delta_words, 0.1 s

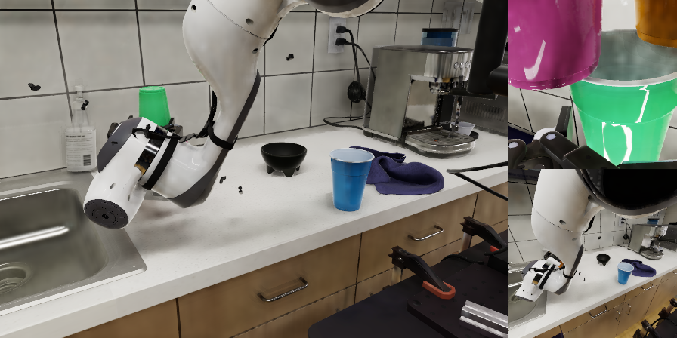R -229 216 890, 0 -20 98, -100 -5 -1, 87. Camera 385, 0 35 94, 100 0 0

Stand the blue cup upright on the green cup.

R right 19 up 18 near 63 tipnear 5 cw 1 tipright 9 close 1
